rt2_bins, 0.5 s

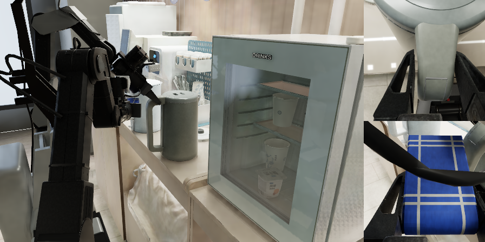R 251 167 217, 49 85 -21, 86 -50 0, 52. L 362 198 223, 69 -4 -72, -5 -100 1, 35. Camera -4 -720 494, 43 84 -33, 89 -45 1

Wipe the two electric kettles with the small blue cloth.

0 143 127 127 127 127 128 225 117 130 109 136 144 134 255
